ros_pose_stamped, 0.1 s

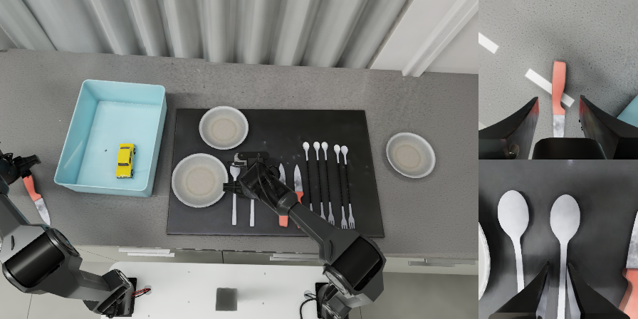R 274 -58 19, 16 1 -99, 1 -100 0, 19. L 267 554 87, 18 20 -96, 57 -82 -6, 45. Camera 0 -1 921, 38 -2 -93, 3 -100 3
right_pose: {position: {x: 0.2736, y: -0.0577, z: 0.0187}, orientation: {x: -0.997, y: -0.004, z: -0.081, w: 0.003}}
right_gripper: {position: 0.0190}
left_pose: {position: {x: 0.2673, y: 0.5537, z: 0.0874}, orientation: {x: -0.947, y: -0.292, z: -0.117, w: 0.068}}
left_gripper: {position: 0.0453}

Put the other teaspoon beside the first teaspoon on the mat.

right_pose: {position: {x: 0.2788, y: -0.0607, z: 0.0488}, orientation: {x: -0.993, y: 0.003, z: -0.109, w: 0.037}}
right_gripper: {position: 0.0204}
left_pose: {position: {x: 0.2674, y: 0.5537, z: 0.0874}, orientation: {x: -0.946, y: -0.293, z: -0.116, w: 0.069}}
left_gripper: {position: 0.0460}
